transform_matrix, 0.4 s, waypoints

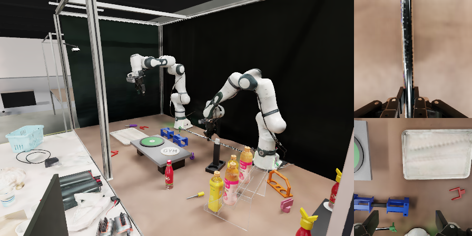R 502 -445 448, -15 -4 -99, 4 -100 3, 87. L 94 43 76, -1 -1 -100, -100 -8 1, 18. Camera 1284 1222 755, -56 -78 -28, -82 58 0
right matrix: 0.987 0.044 -0.152 0.502 0.039 -0.998 -0.039 -0.445 -0.153 0.032 -0.988 0.448; gripper: 0.087
left matrix: 0.079 -0.997 -0.008 0.094 -0.997 -0.079 -0.005 0.043 0.005 0.008 -1.000 0.076; gripper: 0.018

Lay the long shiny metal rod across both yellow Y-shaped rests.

left matrix: 0.064 -0.998 -0.008 0.095 -0.998 -0.064 -0.002 0.052 0.002 0.008 -1.000 0.086; gripper: 0.000
